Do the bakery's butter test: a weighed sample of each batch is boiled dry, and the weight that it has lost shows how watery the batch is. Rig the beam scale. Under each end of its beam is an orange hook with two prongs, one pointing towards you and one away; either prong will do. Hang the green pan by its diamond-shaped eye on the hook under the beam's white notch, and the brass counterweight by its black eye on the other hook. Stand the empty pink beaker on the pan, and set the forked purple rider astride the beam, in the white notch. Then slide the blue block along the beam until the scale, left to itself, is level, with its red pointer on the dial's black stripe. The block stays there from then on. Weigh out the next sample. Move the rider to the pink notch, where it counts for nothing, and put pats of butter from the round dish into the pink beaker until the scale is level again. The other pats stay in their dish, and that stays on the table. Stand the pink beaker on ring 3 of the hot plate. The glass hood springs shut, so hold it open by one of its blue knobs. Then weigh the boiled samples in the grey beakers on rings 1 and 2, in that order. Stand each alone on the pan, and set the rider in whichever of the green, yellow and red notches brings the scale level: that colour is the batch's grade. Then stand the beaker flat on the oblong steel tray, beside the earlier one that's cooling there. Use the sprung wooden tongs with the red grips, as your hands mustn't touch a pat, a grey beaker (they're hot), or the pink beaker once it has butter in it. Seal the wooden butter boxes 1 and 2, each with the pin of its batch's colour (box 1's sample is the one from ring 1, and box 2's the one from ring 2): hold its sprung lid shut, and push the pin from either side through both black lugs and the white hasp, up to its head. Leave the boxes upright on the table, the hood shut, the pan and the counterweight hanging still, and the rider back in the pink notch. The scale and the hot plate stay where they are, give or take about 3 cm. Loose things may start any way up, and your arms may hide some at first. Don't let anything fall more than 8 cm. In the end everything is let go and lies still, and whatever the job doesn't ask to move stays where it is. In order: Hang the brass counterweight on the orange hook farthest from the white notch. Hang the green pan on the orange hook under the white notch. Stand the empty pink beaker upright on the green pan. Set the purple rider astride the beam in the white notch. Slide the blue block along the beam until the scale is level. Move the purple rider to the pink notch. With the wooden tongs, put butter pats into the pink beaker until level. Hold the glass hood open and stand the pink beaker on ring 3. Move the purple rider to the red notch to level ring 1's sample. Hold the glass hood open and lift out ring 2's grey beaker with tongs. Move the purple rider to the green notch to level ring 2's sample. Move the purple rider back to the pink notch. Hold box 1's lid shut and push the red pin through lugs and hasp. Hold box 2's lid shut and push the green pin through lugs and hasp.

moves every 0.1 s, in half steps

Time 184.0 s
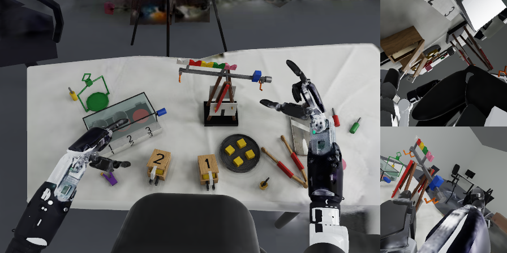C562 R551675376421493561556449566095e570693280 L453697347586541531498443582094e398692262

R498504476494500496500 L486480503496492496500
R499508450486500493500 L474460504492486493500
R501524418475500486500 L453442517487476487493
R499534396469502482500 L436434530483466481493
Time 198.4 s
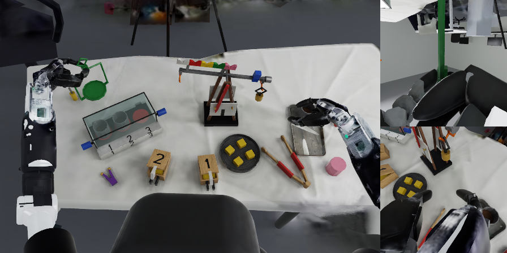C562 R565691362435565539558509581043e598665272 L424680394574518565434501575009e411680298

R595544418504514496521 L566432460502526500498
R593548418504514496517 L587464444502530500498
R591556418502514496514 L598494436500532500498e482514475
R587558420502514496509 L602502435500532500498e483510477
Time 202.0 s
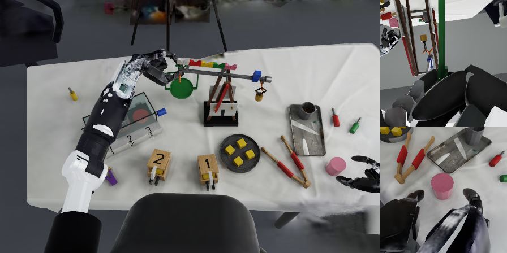C562 R602714330448565555573500569067e603664242 L489682393598519504498488599009e438667315

L500496502
L500494500
L502496500
hold
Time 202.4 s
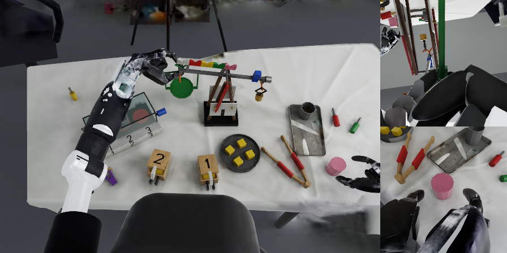C562 R602714330448565555573500569067e603664242 L490682393598519504498488599009e438667315

hold
hold
hold
L498500494
L495502486502502500498
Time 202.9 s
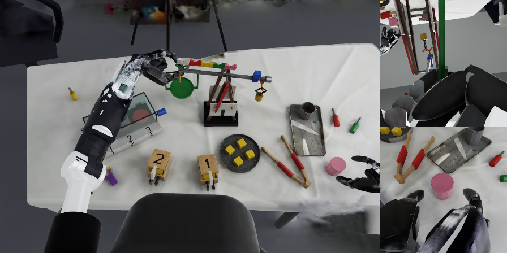C562 R602714330448565555573500569067e603664242 L490682392598519504498487599009e437668315

L495504482
L497506480
L497508482494500500498
L497510484490500501498
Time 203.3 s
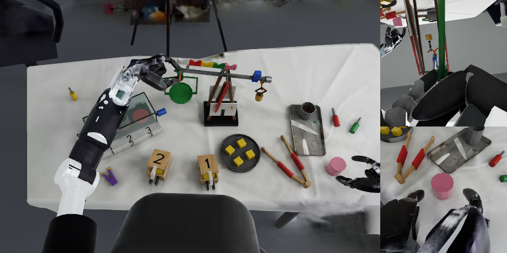C562 R602714330448565555573500569067e603664242 L489683388598519503499489599009e433672312

L499508486490502499498
L499508488490504499498
L501506492490504501498e494486504
L502504494488504501498e496482506
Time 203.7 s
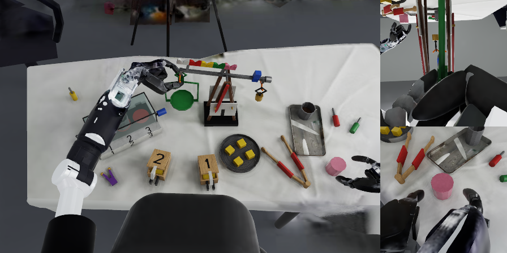C562 R602714330448565555573500569067e603664242 L489685386598518500501496600009e432672312

L498500498494502502514
L500498500498502500507
L500500500500500500524
L502498500500500500523
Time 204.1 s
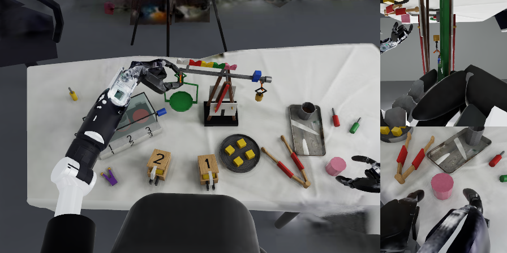C562 R602714330448565555573500569067e603664242 L489685386598519498502499600019e432671312

L502498500500500500513
L500500500500500500505
hold
hold
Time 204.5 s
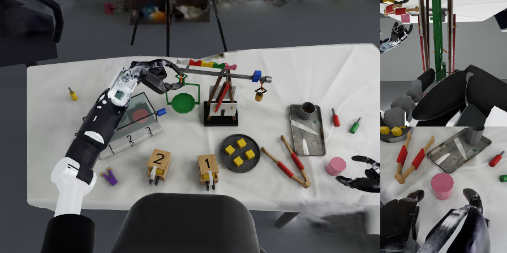C562 R602714330448565555573500569067e603664242 L489685386598519498502499600024e432671312

hold
hold
hold
hold
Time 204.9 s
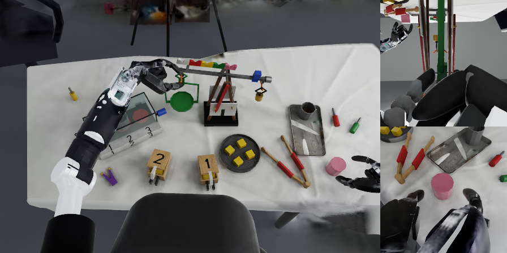C562 R602714330448565555573500569067e603664242 L489685386598519498502499600025e432671312

hold
hold
hold
hold
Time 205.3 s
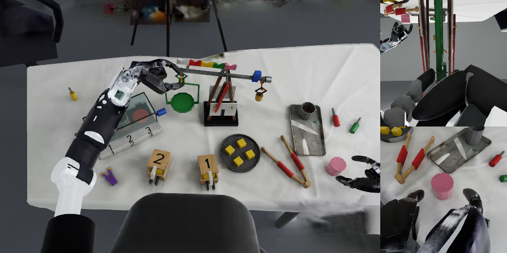C562 R602714330448565555573500569067e603664242 L489685386598519498502499600025e431671312

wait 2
R494512506 L480496499
R487524515 L462492500
R483522519502500502496 L450490501
R485516519 L452490501
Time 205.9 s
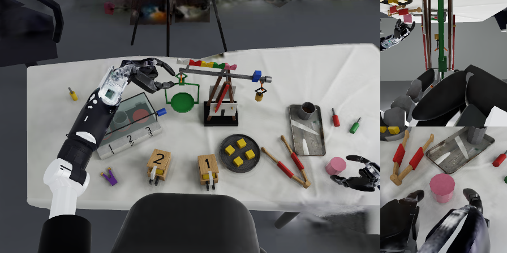C562 R600718333447564556573500569067e602667244 L482683386598519498502499600025e428670312

R489514515500498500487 L470494502
R489510513500498500488 L490498501
R494506506500500500474 Le494486502
R498502502500500500480 Le492484503
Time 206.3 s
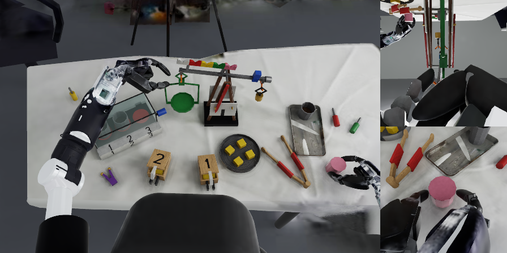C562 R598720334447564556572500569043e601669246 L480683385598518498502500600025e426669311

R500502502500500500473 L496498502
R500502502500500500479
R500500500498500500480
R500500500498500500480
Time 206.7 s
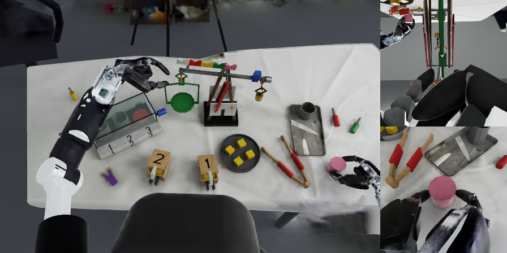C562 R598720335447564556572500569040e601669246 L480683386598518498502499600025e425668311

hold
hold
hold
hold
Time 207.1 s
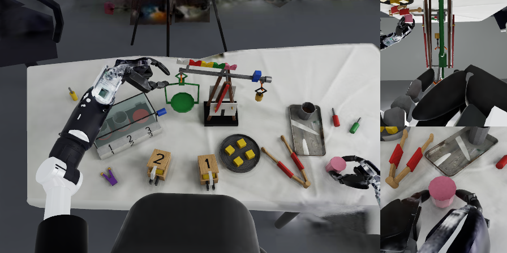C562 R598720335447564555572500569040e601668246 L480683386598519498502499600025e424668311

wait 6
R500480500500500496490 L488502475506504508500
R500458500499498492490 L477506449513506515500
R498456498502484470490 L457518419518512525500
R496466496501474450490 L445526397522516533500
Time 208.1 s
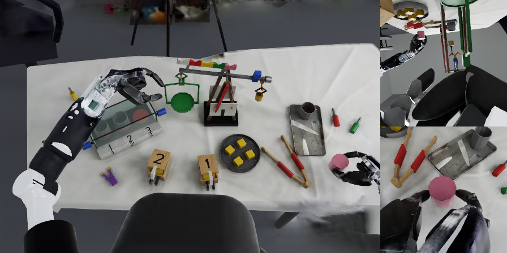C562 R598714334451570553568493573040e603664245 L476683376596529495508490599025e414669305

R494474496498470440490 L435534392523520539509
R492476501500466434490 L433540390521524541509
R492480501500466434490 L431548394519530543512e424450433
R490482501500466436490 L429554398517534543510e438444438
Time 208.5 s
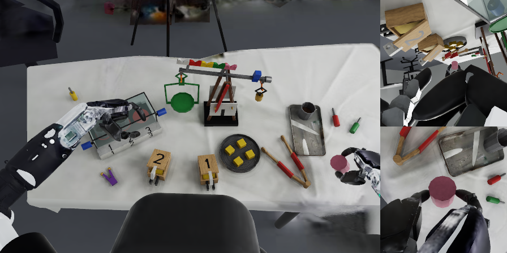C562 R597711333479588542540469586040e606652247 L462691354581556486531479593033e395664291

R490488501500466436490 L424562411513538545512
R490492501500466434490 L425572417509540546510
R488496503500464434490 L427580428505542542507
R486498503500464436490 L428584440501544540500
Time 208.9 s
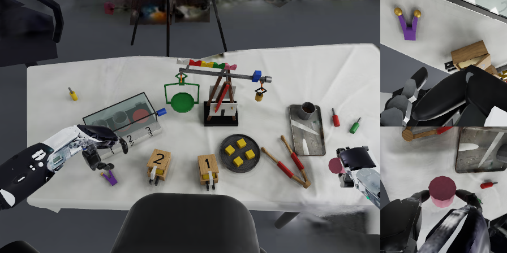C562 R596711332515591539499461592040e606646251 L447705337552580472563486577042e388656282

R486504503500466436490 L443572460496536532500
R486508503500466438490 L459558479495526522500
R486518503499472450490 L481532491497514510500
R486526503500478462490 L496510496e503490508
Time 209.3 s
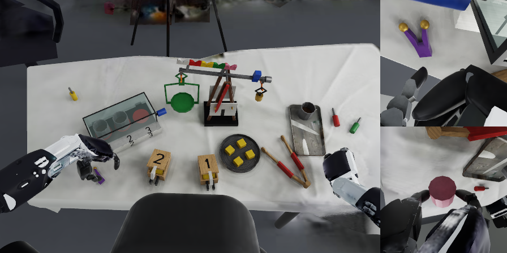C562 R595713331544578545462471588040e606646256 L438717331531587462578500563042e388657281

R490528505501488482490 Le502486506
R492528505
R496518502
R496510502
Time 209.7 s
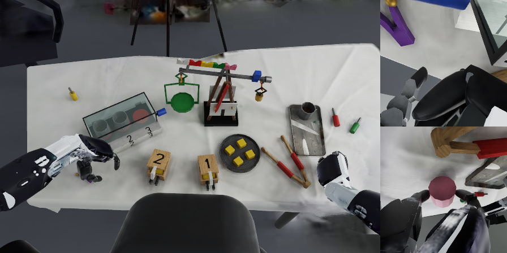C562 R594719332549574547456475586040e605650259 L438717331531587461578500562042e388655282

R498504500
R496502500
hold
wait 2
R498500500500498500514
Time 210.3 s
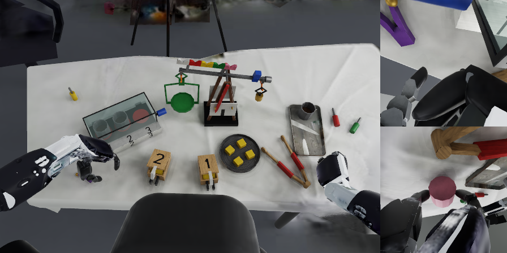C562 R594719332548574547455474586040e605650259 L438717331531587461578500562042e388655282

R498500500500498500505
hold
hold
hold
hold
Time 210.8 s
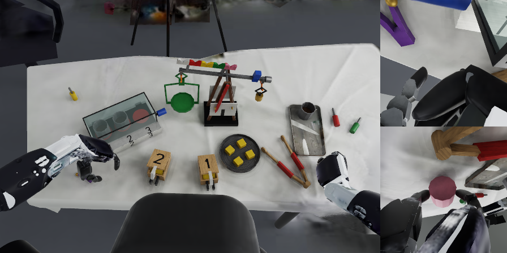C562 R593719332548574547455475585041e605650259 L438717331531587461578500562042e388655282

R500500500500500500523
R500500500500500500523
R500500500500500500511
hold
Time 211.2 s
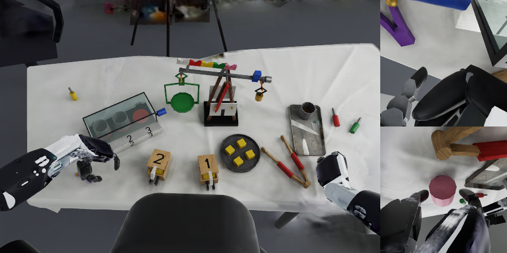C562 R593719332548574547455475585054e605650259 L438717331531587461578500562042e388655282

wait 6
R489482491
R479466479
R487466483493500508500
R493472490483498519500
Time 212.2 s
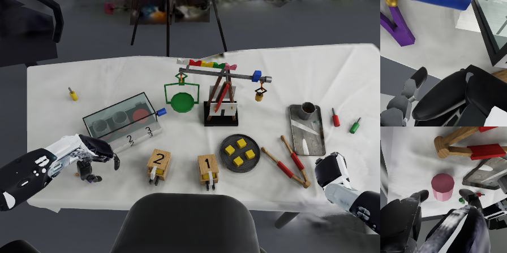C562 R590714329543579544455476586054e606646257 L438717331531587461578500562042e388655282

R508480503470496536507
R519490513459494549507
R527488520457494551512
R524488525459494553510
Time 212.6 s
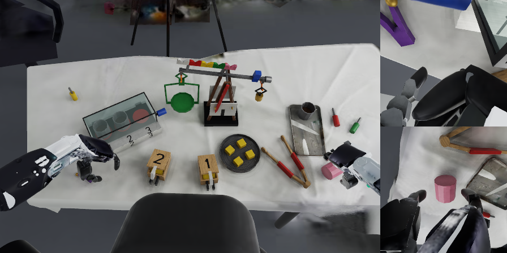C562 R593712330509598516457489590063e606644259 L438717331531587461578500562043e388655282

R520490527459494553508
R520492527459494551506
R514492525469494542505
R507494522476496534500
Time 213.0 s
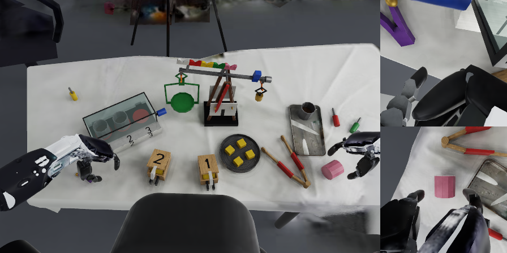C562 R597711333475596487454500589066e603652268 L438717331531587461578500562043e388655282

R503496514487498517500
R499496512
R500496504
hold
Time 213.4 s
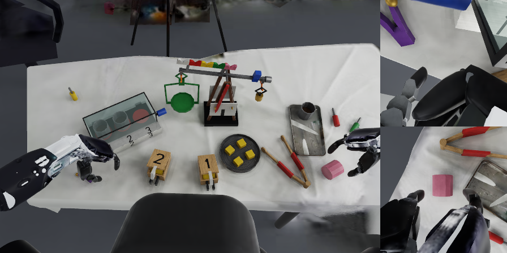C562 R597711334470594484454500589067e601654272 L438717331531587461578500562043e388655282

hold
R496514500
R490530499
R488536495500500502496
R492532495
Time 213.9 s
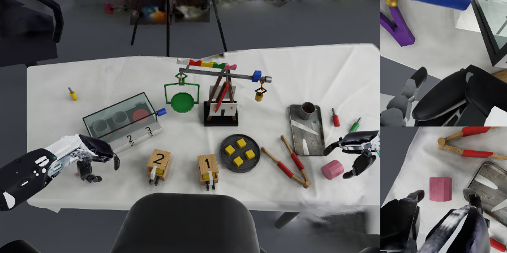C562 R595716334470594485453499588067e601656272 L438717331531587461578500562043e388655282

R496526494500502500488
R494520494500502500489
R496512496498500500476
R498506498498500500480
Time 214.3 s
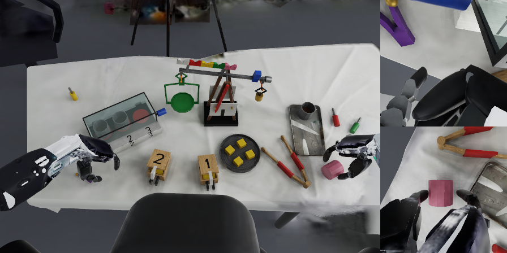C562 R594719334470594485454500589043e601657272 L438717331531587461578500562043e388655282

R500502500500500500474
R500502500500500500480
R500502500500500500481
R500502500500500500481
R500500500500500500481
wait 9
R496478500502498498490
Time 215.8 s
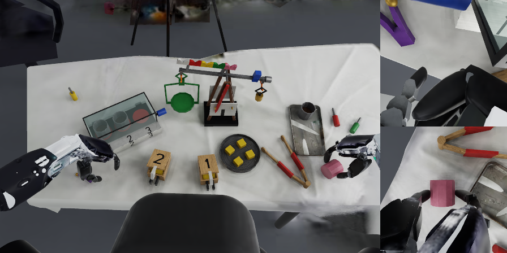C562 R594719334470594485454500589039e601657271 L438717331531587461578500562043e388655282

R492454499
R460438499517492489490
R426434501531484480490
R406440498535476478490
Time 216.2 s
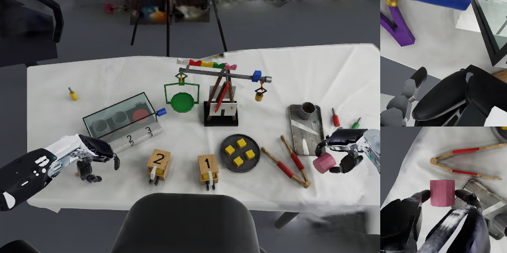C562 R585708334478597494448494585039e604650267 L438717331531587461578500562043e388655282

R396444503539476475490
R390448509541476475490
R389452515541474475490
R385460521541472475490
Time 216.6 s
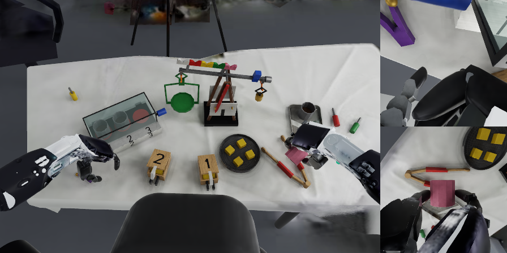C562 R560698336498597524430482569039e603647268 L438717331531587461578500562043e388655282

R381466526541472475490
R378472532541472477490
R376478536541472477490
R376486540541472477490
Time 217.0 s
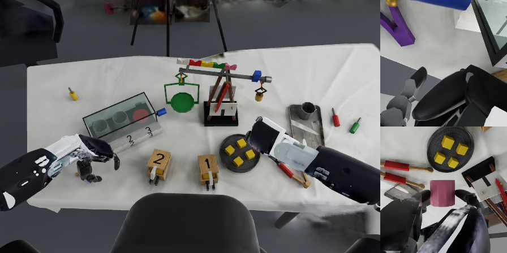C562 R537693344509584553415479548039e596653282 L438717331531587461578500562043e388655282

R377492544541472477490
R381500548541474477490
R383506552541474477490
R385512553539476477490
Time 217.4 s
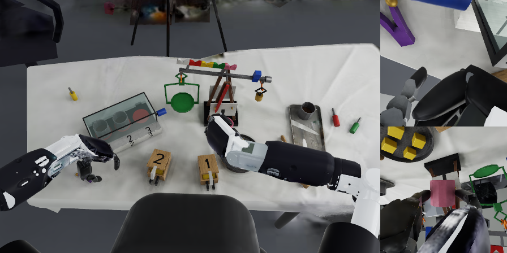C562 R513694354511562577404485525039e580658299 L438717331531587461578500562043e388655282

R387518555537476478490
R393524557535476478490
R399526557533478478490
R423524545525484484490
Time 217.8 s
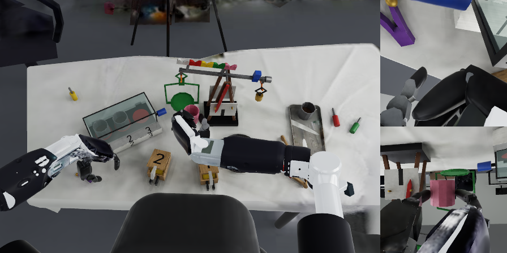C562 R493700366506540592400497507039e561661308 L438717331531587461578500562043e388655282

R442520534519488491490
R473512518510494495490
R490502505
hold
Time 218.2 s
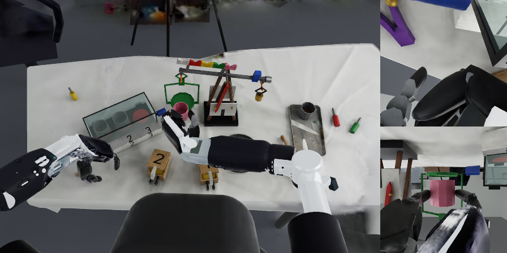C562 R488702369503534594400500503039e554663310 L438717331531587461578500562043e388655282

hold
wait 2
R501502518
R504506536
R505506540
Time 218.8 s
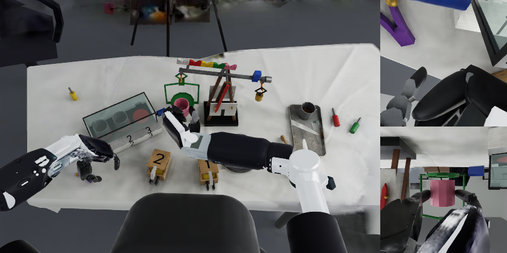C562 R489703374503534594400500503039e552663310 L438717331531587461578500562043e388655282

R502504536
R500502534
R500502532
R500504526
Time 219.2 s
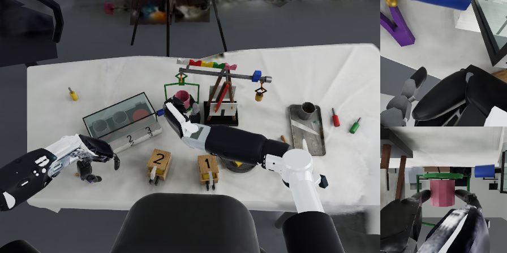C562 R489704381503534594400500503039e549663311 L438717331531587461578500562043e388655282

R499508520
R499510510
R498510502
R498506500
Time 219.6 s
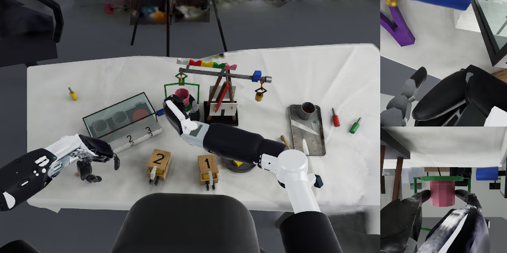C562 R489705383503534594400500503039e547664311 L438717331531587461578500562043e388655282

R500504500
hold
hold
hold
R502504498500500500514
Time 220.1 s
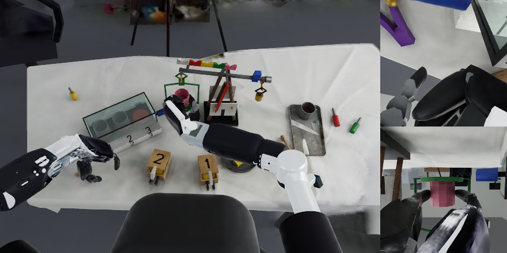C562 R489705383503534594400500503039e547664311 L438717331531587461578500562043e388655282

hold
R500502500500500500495
R500500500500500500490
hold
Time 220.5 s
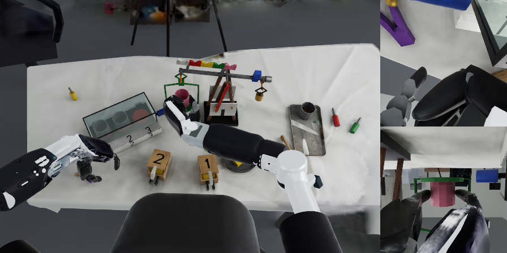C562 R489706383503534594400500503040e547664311 L438717331531587461578500562043e388655282

hold
hold
hold
R500500500500500500522
R500500500500500500522
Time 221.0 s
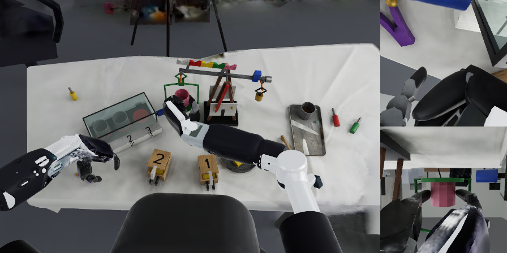C562 R489706383503534594400500503044e547664311 L438717331531587461578500562043e388655282

R500500500500500500509
hold
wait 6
R497488486 L506518494
R494478472 L511534487
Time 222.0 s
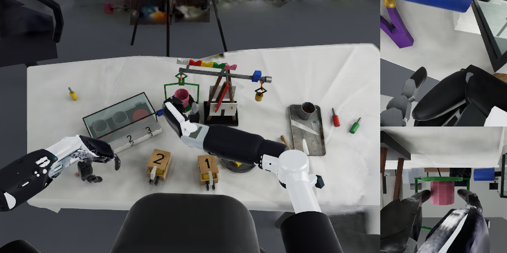C562 R488704381503534594400500503048e548664311 L438719331531587462578500563043e388655282

R492472468 L515536481500502498489
R492470468 L515528483500502498489
R492470468 L509520487498500500477
R492470468 L504514494498500500481
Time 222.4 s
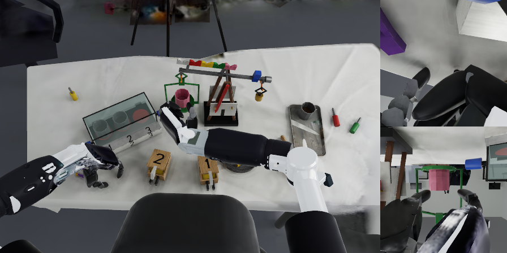C562 R487699374503534594400500503048e551661311 L440724328531587462578499562023e389658283

R495480484 L502508498500500500478
R500490498 L500506498500500500485
R502496502 L500506498
L500504498
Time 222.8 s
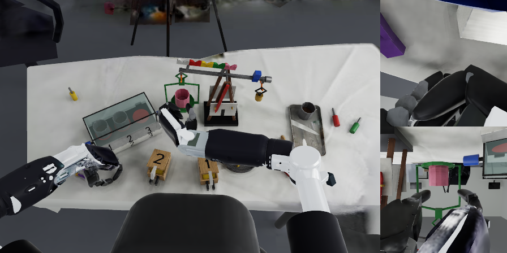C562 R486698372503534594400500503048e552660311 L440725328532587462578499563000e389658283

hold
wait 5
L500478498500500500516
L498456496500500500516
L469458486506488506527
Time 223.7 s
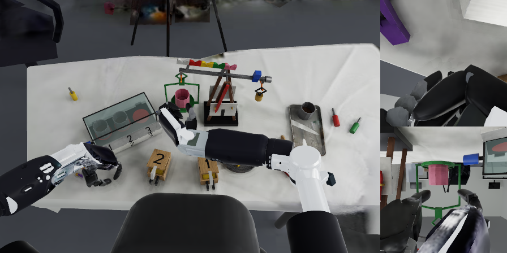C562 R486697373503534594400500503048e552660311 L439720327532587462577500564012e388655281

L442476472513476511519
L427488493513470515527
L427492521511470515522
L443492542511476511513
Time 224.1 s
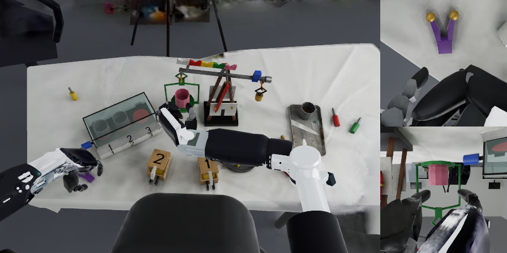C562 R486697373503534594400500503048e552660311 L426718327529593476563500577040e384649273

L455492549508482507506
L478494531506490504505
L495496510
L500498504
